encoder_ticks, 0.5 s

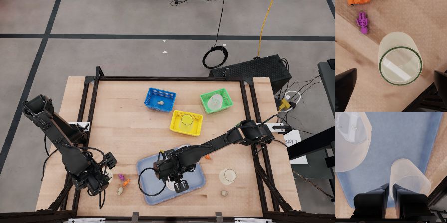R joints 21 129 108 -55 -5 2, -188 -6 73, -15 20 -97, -93 -35 8, 4. L joints -49 83 60 -65 0 3, -184 305 106, -1 -1 -100, -61 79 -1, 79. Camera -302 16 1030, 41 0 -91, 0 -100 1
2283,3514,3276,1418,1990,2068,4,1486,2997,2728,1307,2049,2077,79

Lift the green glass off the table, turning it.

2283,3514,3272,1422,1990,2068,18,1464,2999,2687,1353,2047,2058,80
